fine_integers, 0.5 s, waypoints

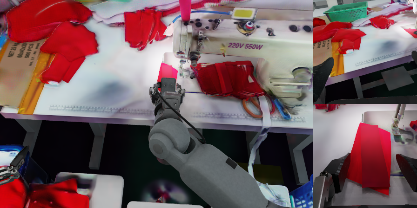R 711 -21 22, 86 1 -52, 1 -100 -1, 65. L 426 342 176, 94 -23 -26, -25 -97 -2, 100. Camera 196 -16 761, 51 3 -86, 6 -100 0
71116,-2073,2207,-27248,-84,-15410,6494,42639,34238,17610,23696,-3117,18187,10040

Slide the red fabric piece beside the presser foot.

65774,-2197,6462,-27110,25,-15707,10039,42639,34238,17609,23696,-3117,18187,10040
